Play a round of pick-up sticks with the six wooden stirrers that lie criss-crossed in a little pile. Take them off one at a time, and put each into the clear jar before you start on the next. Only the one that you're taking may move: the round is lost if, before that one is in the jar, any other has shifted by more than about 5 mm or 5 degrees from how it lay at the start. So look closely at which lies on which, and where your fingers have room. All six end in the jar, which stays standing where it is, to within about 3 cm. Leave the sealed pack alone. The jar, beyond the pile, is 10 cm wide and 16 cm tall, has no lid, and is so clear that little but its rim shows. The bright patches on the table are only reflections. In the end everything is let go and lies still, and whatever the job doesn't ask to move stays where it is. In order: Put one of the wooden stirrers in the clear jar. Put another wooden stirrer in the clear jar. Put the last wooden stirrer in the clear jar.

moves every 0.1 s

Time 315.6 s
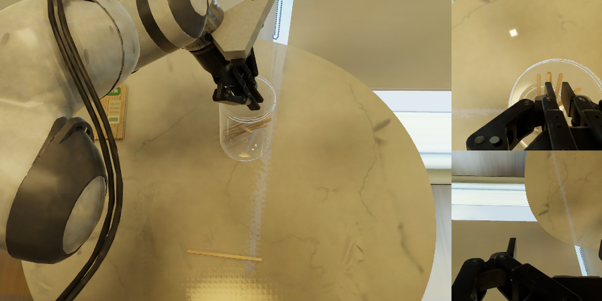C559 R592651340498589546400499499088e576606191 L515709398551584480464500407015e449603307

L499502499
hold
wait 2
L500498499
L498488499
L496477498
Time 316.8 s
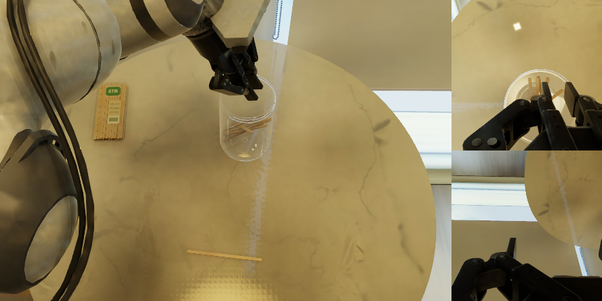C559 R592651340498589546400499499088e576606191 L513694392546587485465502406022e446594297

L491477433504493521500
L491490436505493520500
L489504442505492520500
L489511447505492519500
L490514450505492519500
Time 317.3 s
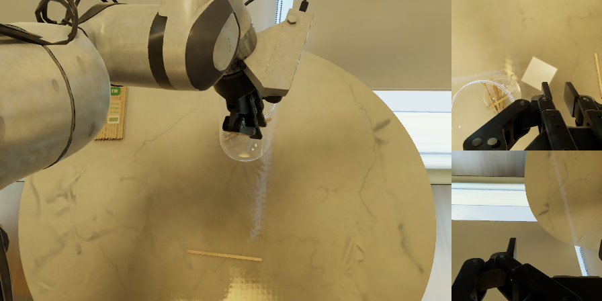C559 R592651340498589546400499499088e576606191 L513691370526596492470500405021e442584279

L491510466504494514500
L493512468504493514500
L493515470505493515500
L495520466506492517500
L497514474505494513500
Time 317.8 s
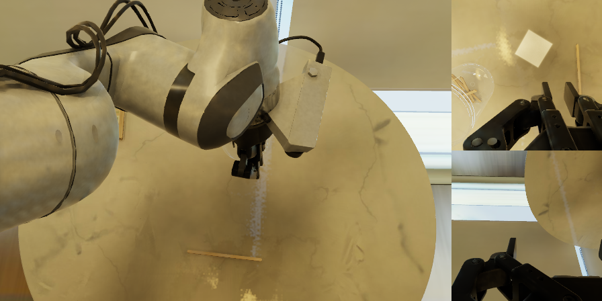C559 R592651340498589546400499499088e576606191 L513698356509600496475498403021e441582273

L499518475505494513500
L498521477505493514500
L497526475506492517500
L499533475506492518500
L501538477506492519500
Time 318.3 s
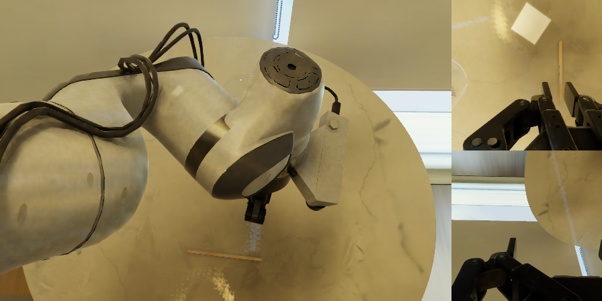C559 R592651340498589546400499499088e576606191 L513707344492600500480499402021e444582272

L501543481505492520500
L499532491504494515500
L498533496504494516500
L498534501504493517500
L499537502505493518500
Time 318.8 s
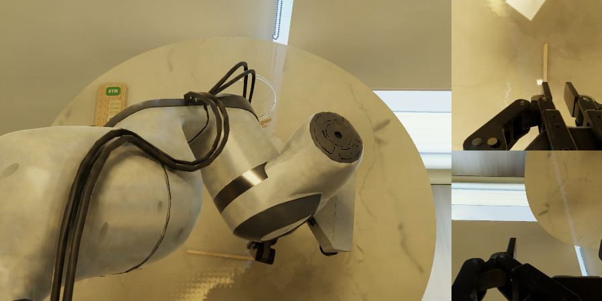C559 R592651340498589546400499499088e576606191 L512721335477597502484498401021e452586275

L502529505504494515500
L503529507504495512500
L503526511504496509500
L501523512504496507500
L501520513504497506500
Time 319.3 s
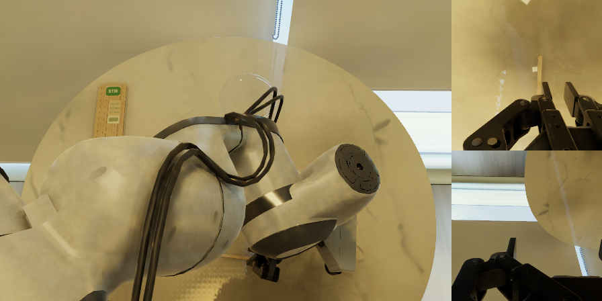C559 R592651340498589546400499499088e576606191 L512732333468595501487496401021e461591278

L502516514505497505500
L504514514505498504500
L505512515505498503500
L505511515505498503500e518512500
L504511515505498503500e519511499
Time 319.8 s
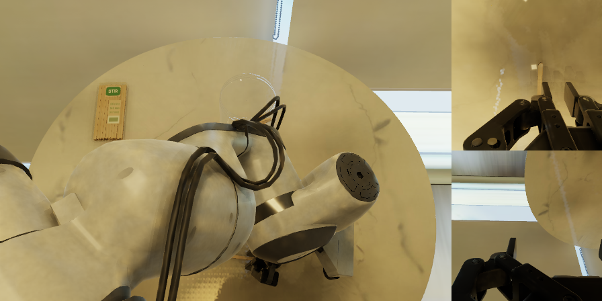C559 R592651340498589546400499499088e576606191 L512737333466594501487496401021e464593280

L504512514505498503500
L505512512504497502500
L505509512504497502500
L505506513503496502500
L505503513503496501500
